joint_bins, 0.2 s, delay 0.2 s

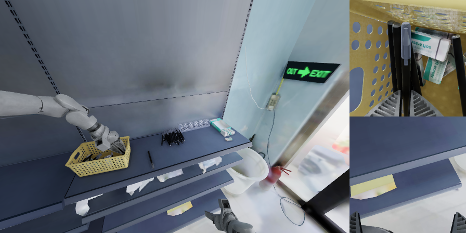R joints -86 0 -1 -113 0 -47 -1, 331 -227 -267, 49 -1 -87, 1 -100 1, 119. L joints -66 63 147 -73 25 -52 -15, 546 368 46, 20 -30 -93, -38 85 -36, 10. Base. Camera 57 27 593, 86 0 -50, 0 -100 0

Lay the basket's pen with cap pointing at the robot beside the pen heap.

128 128 128 128 128 128 128 253 135 116 128 150 116 111 127 12 128 128 128
